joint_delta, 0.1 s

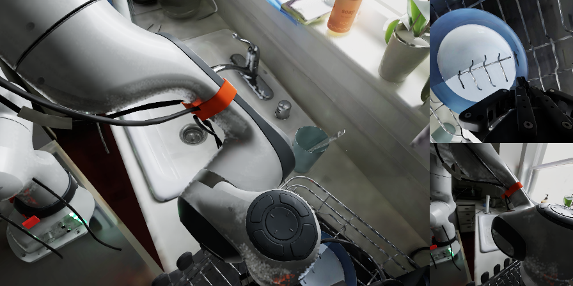R joints -27 9 -41 -130 21 141 -148, 228 -510 314, 13 -6 -99, -90 40 -15, 3. Camera 64 -514 932, 40 41 -82, 72 -70 0

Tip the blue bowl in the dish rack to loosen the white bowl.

R555404478416189623765497
